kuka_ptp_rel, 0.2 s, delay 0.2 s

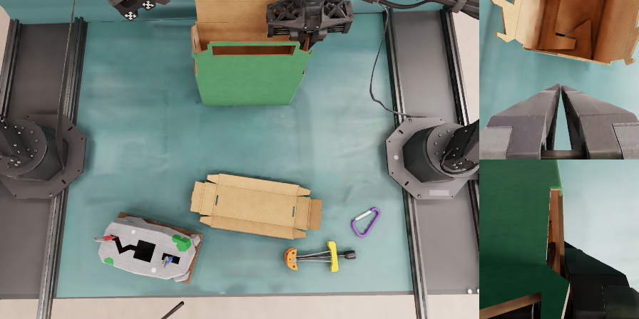R joints -33 13 0 3 81 54, 210 -130 153, -7 -5 -100, 4 -100 5, 2. L joints 34 -8 0 -9 75 21, 200 124 303, 10 -42 -90, -97 -23 0, 0. Camera -137 12 681, 19 -2 -98, 0 -100 2

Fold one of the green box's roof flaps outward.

R: GRIP(0.0)
L: PTP_REL {A1 -2.17, A2 5.91, A3 -7.69, A4 0.89, A5 2.87, A6 -1.47}
